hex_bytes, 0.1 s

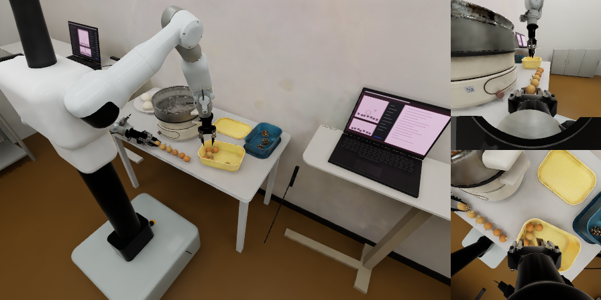R -93 816 935, 0 100 0, 99 0 12, 44. L -399 892 1026, 92 31 -23, -25 0 -97, 35. Camera 913, 0 68 74, 100 0 0

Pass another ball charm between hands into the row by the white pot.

8008008008008008007F98037FB7FF800800800BC7
